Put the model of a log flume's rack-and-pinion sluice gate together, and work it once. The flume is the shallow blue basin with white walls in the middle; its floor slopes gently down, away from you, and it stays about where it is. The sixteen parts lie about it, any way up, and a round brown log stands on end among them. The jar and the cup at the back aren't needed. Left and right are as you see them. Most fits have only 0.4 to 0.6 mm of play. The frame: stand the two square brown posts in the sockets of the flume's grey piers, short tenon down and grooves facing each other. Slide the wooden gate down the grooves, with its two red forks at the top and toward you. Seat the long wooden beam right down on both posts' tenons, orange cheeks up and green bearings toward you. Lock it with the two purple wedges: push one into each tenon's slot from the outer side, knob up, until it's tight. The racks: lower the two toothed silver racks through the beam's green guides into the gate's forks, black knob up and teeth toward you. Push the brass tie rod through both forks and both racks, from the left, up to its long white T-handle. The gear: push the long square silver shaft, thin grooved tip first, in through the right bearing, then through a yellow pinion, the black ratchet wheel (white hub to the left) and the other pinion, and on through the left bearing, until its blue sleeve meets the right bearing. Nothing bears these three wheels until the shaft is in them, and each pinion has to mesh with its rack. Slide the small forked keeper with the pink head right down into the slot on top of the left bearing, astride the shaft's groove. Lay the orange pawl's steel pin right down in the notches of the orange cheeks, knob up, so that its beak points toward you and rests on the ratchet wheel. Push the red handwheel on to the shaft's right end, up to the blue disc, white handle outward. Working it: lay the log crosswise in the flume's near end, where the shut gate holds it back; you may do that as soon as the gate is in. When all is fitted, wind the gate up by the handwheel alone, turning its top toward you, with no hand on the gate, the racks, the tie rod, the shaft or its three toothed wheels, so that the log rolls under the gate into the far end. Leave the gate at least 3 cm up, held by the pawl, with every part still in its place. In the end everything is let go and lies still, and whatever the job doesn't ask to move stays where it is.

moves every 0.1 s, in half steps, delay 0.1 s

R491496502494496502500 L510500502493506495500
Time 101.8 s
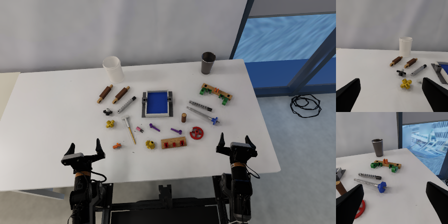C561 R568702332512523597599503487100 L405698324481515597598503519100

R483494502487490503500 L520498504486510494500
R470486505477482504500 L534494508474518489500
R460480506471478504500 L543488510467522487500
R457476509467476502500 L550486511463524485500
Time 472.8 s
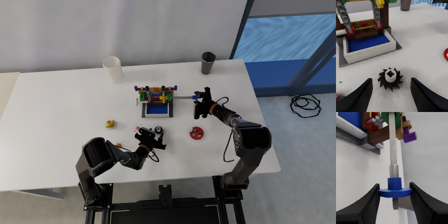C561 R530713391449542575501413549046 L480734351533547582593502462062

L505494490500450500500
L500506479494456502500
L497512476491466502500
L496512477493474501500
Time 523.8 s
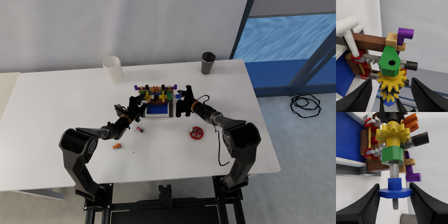C561 R508713393449545573501415553046 L464709385550519585498403523062

R500498500
R497498500
R494498500
R492498500
R489498499
R489498499
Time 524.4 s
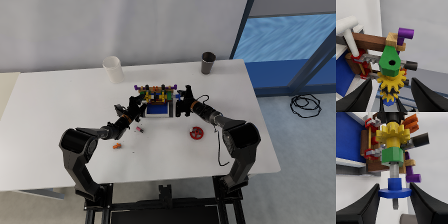C561 R508713393449545573500415553046 L464709385550519585498403523062

R483500499
R479498500
R470498500
R465498499
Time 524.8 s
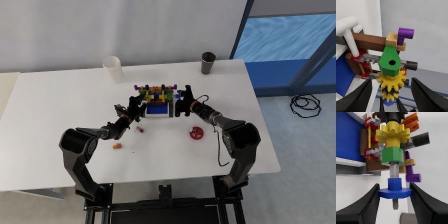C561 R508713393451546574500415553046 L464709385550519585498403523062

R460498500
R460498498501494504490
R455496497502492506490
R449494494504490507490
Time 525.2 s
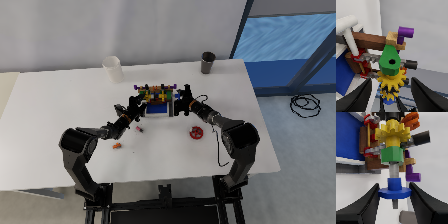C561 R508713394453547575500415553046 L464709385550519585498403523062

R447494494504490507490
R448494493504490507490
R448494493504490507490
R450494491504490507490
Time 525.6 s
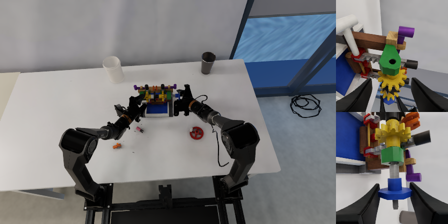C561 R507713394453547575500415553046 L464709385550519585498403523062

R450494491504490507490
R450494491502490509490
R450494491504488510490
R450494491504488510490
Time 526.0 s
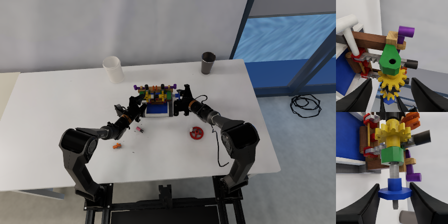C561 R507713394454547575500415553046 L464709385550519585498403523062

R450494491504490510490
R450494491504490510490
R450492491504488510490
R450492491504488510490
R450494491504490510490
R450492491504490510490
R500500500500500500490
hold
R496500498
R494500500
R503500500
R510498499
R514498501501502501490
R513498499
R514498498
R514500498504502499490
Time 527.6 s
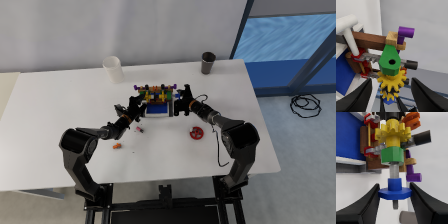C561 R508713394453547574499416553046 L464709385550519585498403523062

R516498497
R516498497503504497490
R516498497503506497490
R517498498503506497490
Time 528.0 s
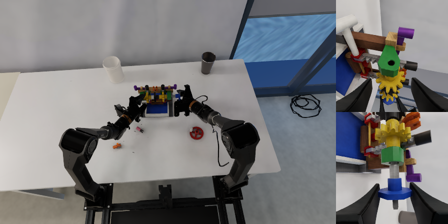C561 R508713394453547575499415552046 L464709385550519585498403523062

R517498498503506497490
R514500498500506497490
R511502498
R506502498
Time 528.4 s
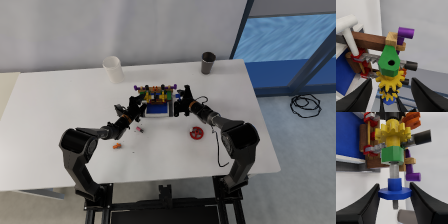C561 R508713394455546576499414551046 L464709385550519585498403523062

R503502497
R504502499
R503502497
R503502497
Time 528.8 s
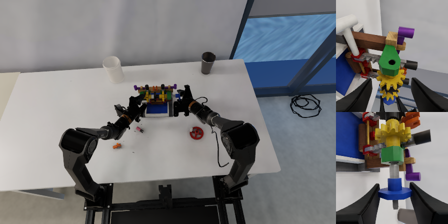C561 R508713394455546577499414551046 L464709385550519585498403523062

R504502499
R504502499
R503502497
R503502497
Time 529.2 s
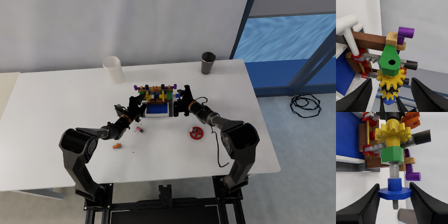C561 R508713394456546577499414551046 L464709385550519585498403523062

R504502499
R504502499
R504502499
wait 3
R507500499
R514498498501502501490
R516496500
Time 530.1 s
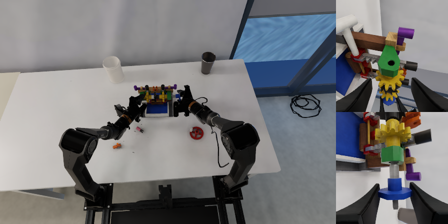C561 R508713394456547577499414551046 L464709385550519585498403523062

R510498502
R501500501
R499500501
R496500501
R496500501
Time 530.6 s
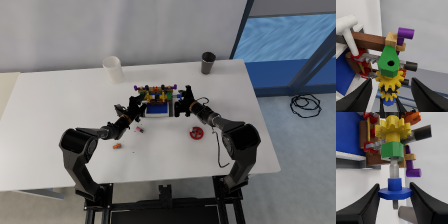C561 R510713393457547577499414552046 L464709385550519585498403523062

R496500501
hold
hold
R496500501
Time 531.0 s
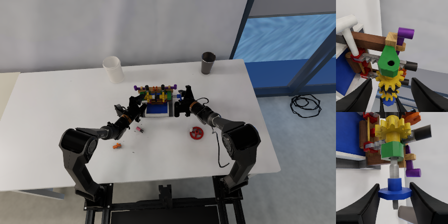C561 R510713393457547577499414551046 L464709385550519585498403523062

hold
hold
hold
hold
hold
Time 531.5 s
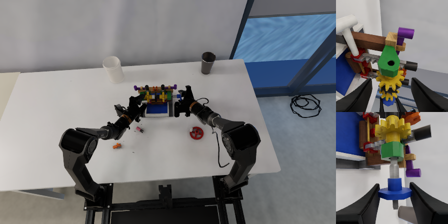C561 R510713393457546577500414551046 L464709385550519585498403523062

hold
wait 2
R496500498
R493500498
R492500500
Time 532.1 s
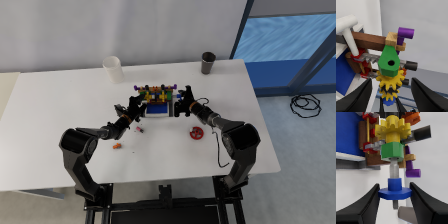C561 R509713394457546578500414551046 L464709385550519585498403523062

R490500501
R487500501
R486500499
R484500500
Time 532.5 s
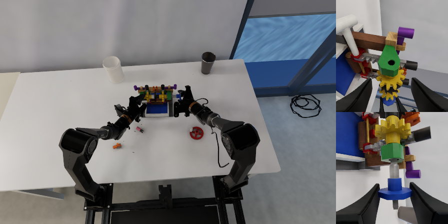C561 R509713393457546578500414551046 L464709385550519585498403523062

R480500502
R476498500
R479500500
R482500500
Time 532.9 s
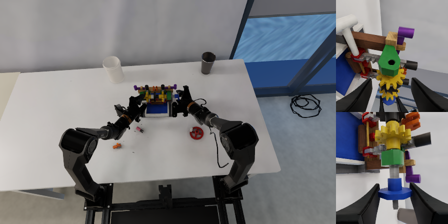C561 R507713394457545578500413550046 L464709385550519585498403523062

R479500500
R477502499
R477500499500498500490
R479498497
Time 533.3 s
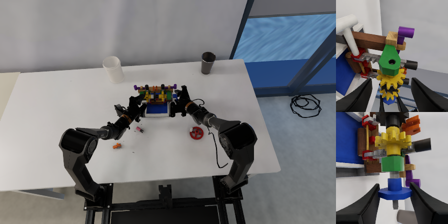C561 R504713394457545578500413550046 L464709385550519585498403523062

R480498499
R486498499
R489498499
R492498500
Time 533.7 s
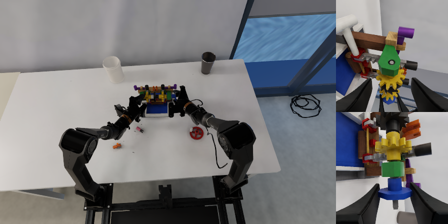C561 R503713393457545578499413549046 L464709385550519585498403523062

R492498500
R492498500
R493498498
R494498500
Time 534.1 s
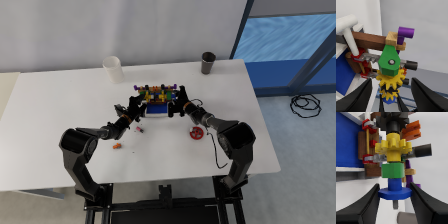C561 R502713393457545578499413550046 L464709385550519585498403523062

R497498500
R497498500
hold
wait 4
R501500499500500500514 L501478489
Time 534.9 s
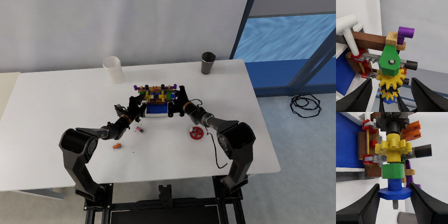C561 R502713394457545578499413550046 L464709385550519585498403523062

R506502500500502500510 L500458476
R512494489500502500508 L475446484498492510500
R521488479 L453450499496484520500
R529486472 L443460508494480524500
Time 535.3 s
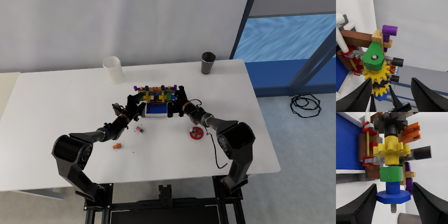C561 R501713393456545578499414550055 L462701382548518586499402521062

R530478468 L430464514493476525495
R532476466 L422460518493474525495
R532478469 L424462517494476524500
R522476470493502501500 L422464508492478524500
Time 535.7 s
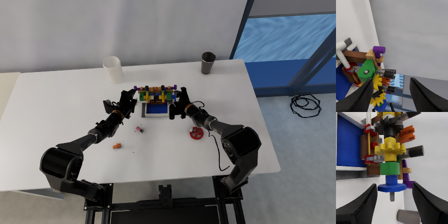C561 R504709388456545578500413550055 L452695383535527590510404525058

R512472471487504503500 L419464499487478525500
R506472471484504503500 L420466494486480523500
R488478481478506506491 L420476483480484523494
R474482491474506507491 L420484470476486521494
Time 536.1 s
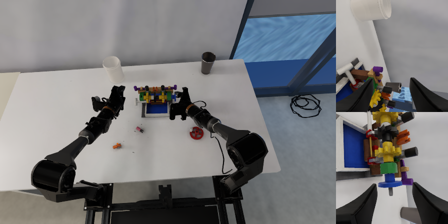C561 R504705384456549575504417556053 L439689383520535591519407532057

R469488498473508508495 L424490466475488520500
R468496497471508507493 L432498453472492520500
R468506497467508505493 L437504444471498518500
R466510495466508506500 L443508439471500515500
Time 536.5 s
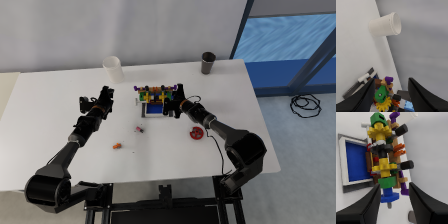C561 R496702384456556570511426566042 L427687376510549587526415545053

R465510491467508505493 L459512430470508511500
R461512486467510505494 L471514422470514508500
R464512487467512505500 L479514422471516507500
R463516482464512502500 L499516421474524501500
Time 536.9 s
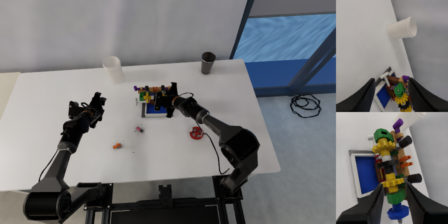C561 R488702383455565561519440577035 L419689365508563577533425557053

R462520478463512501500 L513518416476530497500
R470518478469512501500 L520516429482530495500
R465524472466514501500 L535516431488536492500
R457530466460516500500 L547514432494542490500
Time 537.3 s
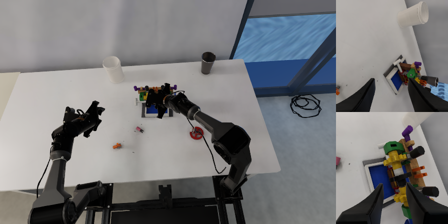C561 R479704380457574552526455586035 L419691353518571568541431560053

R452540457458518498500 L557512438502546487500
R452546452456520496500 L565508447509546486500
R471536464466516495500 L550504466509534489500
R475540463468516494500 L544502477515528490500
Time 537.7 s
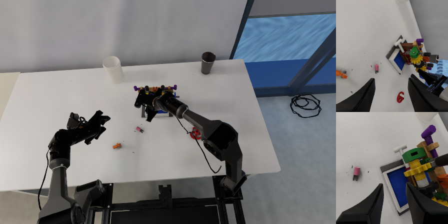C561 R469709373461583539534474590035 L427693344537568563549428549053

R473544457468516494500 L541502483521528487500
R478540463471516494500 L538502485519524488500
R474546456471516491500 L535502491522522489500
R472550453471518491500 L532502493526518490500
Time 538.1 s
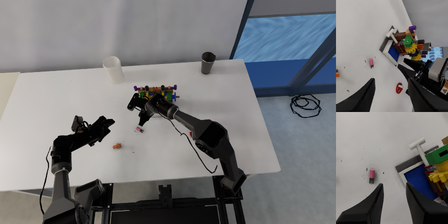C561 R462716367467590528542488590035 L432694341548559565551421534053

R477548456471518491500 L527504497526514490500
R482550465476514492500 L520500498525510492500
R489546475483510493500 L514498501523506493500
R494542484488508495500 L511496501519506494500
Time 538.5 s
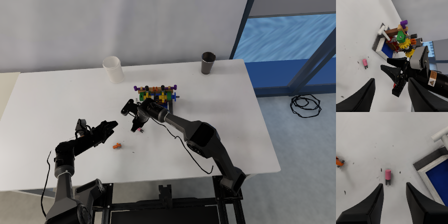C561 R457723360472594519549497587035 L434696341552550569551417522053

R498536489490506495500 L511496501517506495500
R499528493490504495500 L508494500514504495500
R500520494493504495500 L508494500512504495500
R503518497495502497500 L508494500509504495500
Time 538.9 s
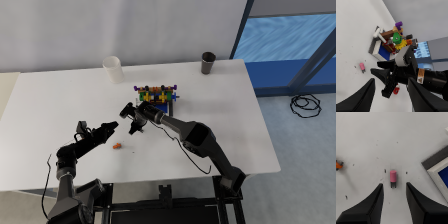C561 R455729359474595516552500585035 L435696341553544572551415515053

R507516499 L509494498507504493500
R508518503 L509494498506502495500
R507518505 L507494499506502495500
R505516506 L507494499506502495500
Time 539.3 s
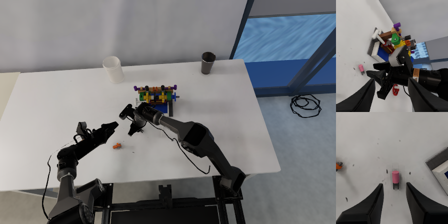C561 R454733358475596515553501585035 L435696341553542574550414512053

R505510506 L507496499506502498500
R507504505 L504498499
R508500503
R508500503
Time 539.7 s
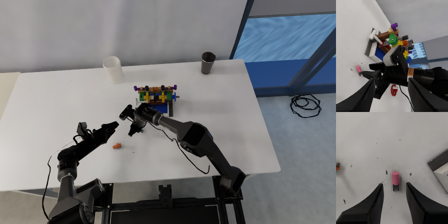C561 R454734358475596515553501585035 L435696341554539574550414510053

R508500503
R507498502
R505498503
R504496504
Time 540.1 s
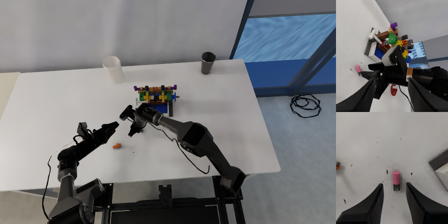C561 R454735358476596514553501585035 L436696341554539574550414509053

R504496504
R503496503
R500496500
R500496500
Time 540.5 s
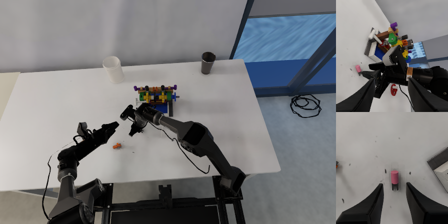C561 R455735358476596514553501585035 L436696341554539574550414509053

hold
hold
hold
hold
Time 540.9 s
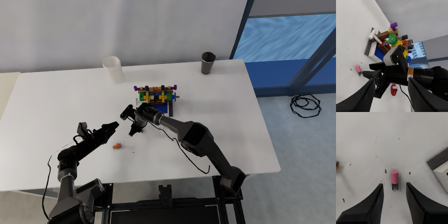C561 R455734358475596514553501585035 L436696341554539574550414509053

hold
R496516504
R491530508
R485546510
R485558510
R487554509
R487544506
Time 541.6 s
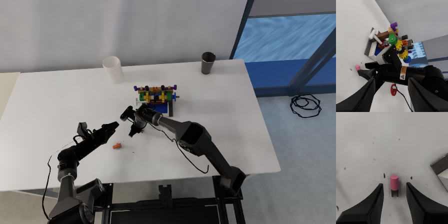C561 R453740359475596514553501585035 L436696341554539574550414509053

R488528505
R491516502
R493510501
R494508500
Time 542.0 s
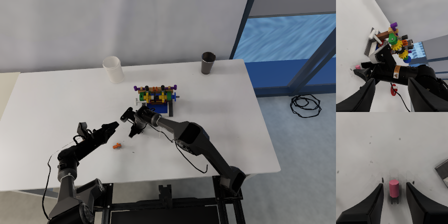C561 R453743360475596514553501585035 L436696341554539574550414509053

R494508500
R494508500
R497508500501500499466
R497506500501500499466
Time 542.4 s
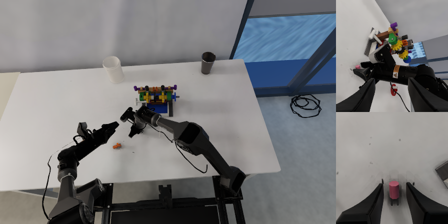C561 R452744360475596514553501585027 L436696341554539574550414509053

R497502500501500499480
R500502500500500500487
R501502499500500500487
R501502499500500500487
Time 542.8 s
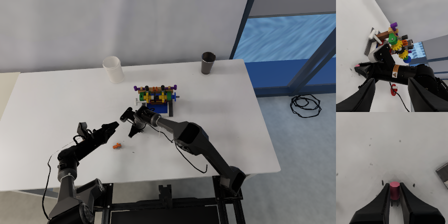C561 R452744360475596515553501585014 L436696341554539574550414509053

R504478499
R506454498
R506440498
R504426499
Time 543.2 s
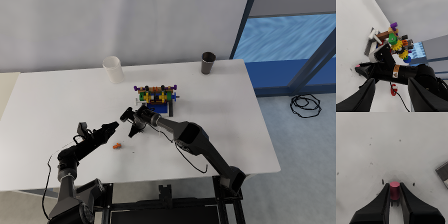C561 R452743360476596514553501585014 L436696341554539574550414509053

R501440501
R503462500
R504480499
R504486499
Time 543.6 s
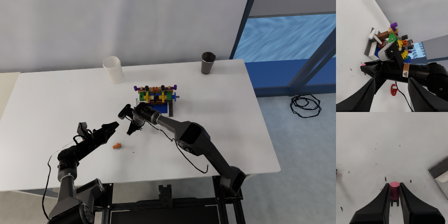C561 R452736360475596514553501585014 L436696341554539574550414509053

R504484499
R504484499
R503486500
R500490500
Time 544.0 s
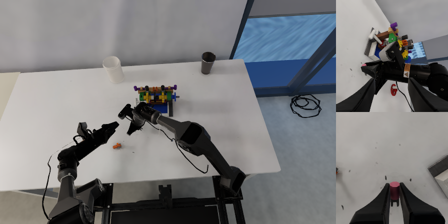C561 R452735360475596514553501585014 L436696341554539574550414509053

R500494500
hold
hold
hold
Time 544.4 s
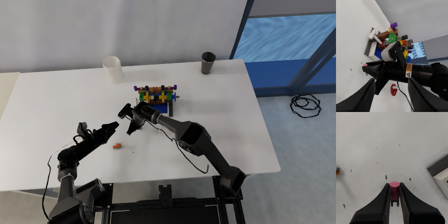C561 R452734360475596514553501585014 L436696341554539574550414509053

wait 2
R500516500
R500530500
R500528500
R499534501
R499538501
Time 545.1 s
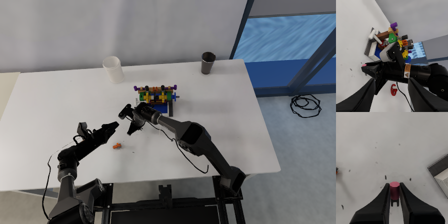C561 R452735360475596514553501585014 L436696341554539574550414509053

R499540501
R499542501
R500540500500500497490
R500540500
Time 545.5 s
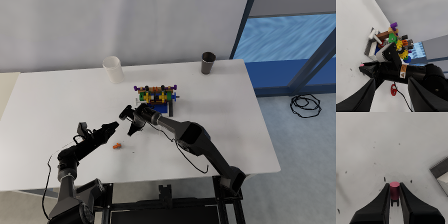C561 R452739360475596515553501585014 L436696341554539574550414509053

R501536501
R500534500
R500534500
R500530500
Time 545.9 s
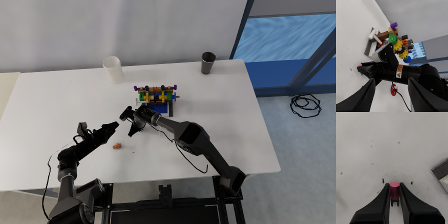C561 R452741360475596515553500585014 L436696341554539574550414509053

R501526499
R501522499
R501520499
R500520500
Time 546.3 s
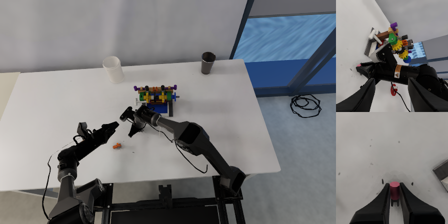C561 R452742360475596515553500585014 L436696341554539574550414509053

R500520500
R501516499
R501510499
R499504499
